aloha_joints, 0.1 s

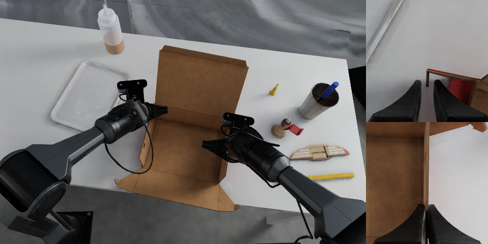R joints 31 96 -57 -13 48 53, 269 -116 98, 24 -1 -97, -6 -100 0, 3. L joints -33 100 -61 27 40 -65, 361 161 87, 46 11 -88, 26 -97 2, 13. Camera -2 14 851, 42 2 -91, 14 -99 5
[-0.567, 1.738, -1.068, 0.469, 0.696, -1.126, 0.13, 0.544, 1.673, -0.991, -0.229, 0.834, 0.921, 0.03]

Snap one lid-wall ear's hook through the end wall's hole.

[-0.585, 1.701, -1.083, 0.464, 0.759, -1.119, 0.13, 0.544, 1.673, -0.991, -0.229, 0.834, 0.921, 0.00]
